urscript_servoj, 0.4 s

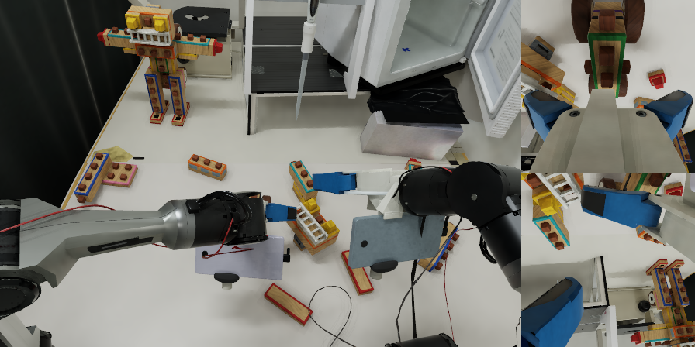R joints 7 47 -50 18 57 -49, 271 -183 222, 60 29 -74, -24 95 18, 61. L joints -69 105 -74 36 56 -124, 296 -38 88, 52 -7 -85, 9 100 -3, 33. Camera -136 -16 705, 66 -5 -75, -3 -100 5
servoj([0.1298, 0.8228, -0.8668, 0.3196, 0.9988, -0.8500]) # right
rq_move(146) # right
servoj([-1.1956, 1.8286, -1.2878, 0.6209, 0.9852, -2.1576]) # left
rq_move(196) # left

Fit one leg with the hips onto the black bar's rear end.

servoj([0.0967, 0.9602, -0.8598, 0.1768, 1.0029, -0.8026]) # right
rq_move(159) # right
servoj([-1.1982, 1.8061, -1.3510, 0.6011, 1.0620, -2.1010]) # left
rq_move(159) # left
